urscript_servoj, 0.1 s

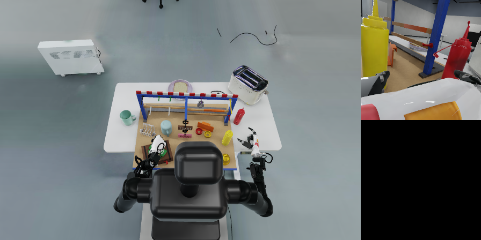R joints -6 -21 87 75 -73 -8 15, 440 -378 102, 69 73 4, 71 -68 18, 95, tips -47 91 189, -47 207 191, -51 123 149, -71 125 142, -93 128 136. L joints 5 8 -68 -131 -137 -44 -36, 321 198 90, 10 24 -97, 91 -40 -1, 46, tips -1 128 173, 3 197 184, 17 140 131, 32 150 122, 53 158 115. Camera -172 33 1299, 51 1 -86, 3 -100 0
servoj([-0.1104, -0.3689, 1.5123, 1.3003, -1.2754, -0.1336, 0.2661]) # right
rq_move(0) # right
set_thumb([-0.047, 0.091, 0.189]) # right
set_index([-0.047, 0.207, 0.191]) # right
set_middle([-0.051, 0.123, 0.149]) # right
set_ring([-0.071, 0.125, 0.142]) # right
set_little([-0.093, 0.128, 0.136]) # right
servoj([0.0950, 0.1436, -1.1887, -2.2783, -2.3861, -0.7764, -0.6301]) # left
rq_move(129) # left
set_thumb([-0.001, 0.128, 0.173]) # left
set_index([0.003, 0.197, 0.184]) # left
set_middle([0.017, 0.140, 0.131]) # left
set_ring([0.032, 0.150, 0.122]) # left
set_little([0.053, 0.158, 0.115]) # left

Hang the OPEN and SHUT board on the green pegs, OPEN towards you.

rq_move(255) # left
